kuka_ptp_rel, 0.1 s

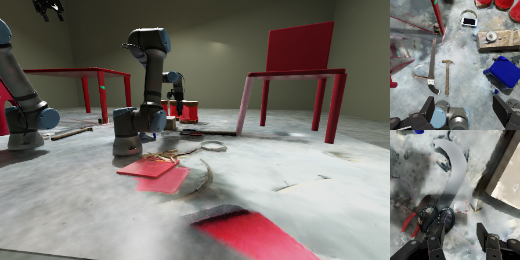R joints -92 -106 -97 -78 83 -119, 518 -490 138, -20 -8 -98, 87 44 -21, 53. L joints -94 -68 -46 -136 92 -4, 172 169 707, 38 -1 -93, 0 -100 0, 88. Camera -838 -757 312, 97 10 -21, 11 -99 1

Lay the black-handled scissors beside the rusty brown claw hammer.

R: PTP_REL {A1 -2.94, A2 -0.57, A3 -0.40, A4 0.37, A5 -0.27, A6 0.07}
R: GRIP(53.9)
